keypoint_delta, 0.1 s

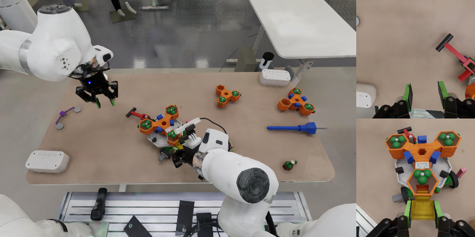R 0 613 291, -41 71 58, 82 1 57, 40. L -283 549 443, 0 100 0, 98 0 20, 48. Camera 721, -2 83 56, 100 2 0

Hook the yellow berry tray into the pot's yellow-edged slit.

R500500501529501519473500480 L500500500
